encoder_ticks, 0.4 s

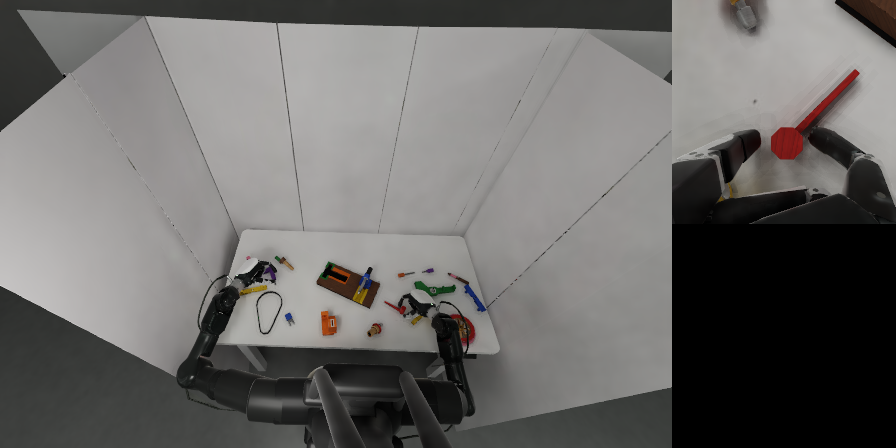R joints 2 -30 -1 -16 -34 7 50, 385 -248 25, -12 48 -87, 97 24 0, 35, tips -9 121 178, -7 179 178, -9 119 108, -35 125 113, -59 129 105. L joints -15 59 -16 -2 -9 7 -23, 474 306 156, 6 -71 -70, 97 -12 20, 29, tips 8 124 181, 8 176 179, 12 121 112, 39 124 115, 64 129 106. Camera -107 55 1200, 64 -1 -77, 1 -100 1
2065,1703,2031,1871,1662,2122,2621,35,-9,121,178,-7,179,178,-9,119,108,-35,125,113,-59,129,105,1882,2717,1862,2030,1945,2131,1788,29,8,124,181,8,176,179,12,121,112,39,124,115,64,129,106

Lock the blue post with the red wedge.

2066,1705,2031,1879,1661,2118,2616,0,-7,129,176,-6,170,176,-9,119,108,-35,125,113,-59,129,105,1882,2717,1862,2030,1945,2131,1788,34,8,125,180,8,175,179,12,121,112,39,124,115,64,129,106
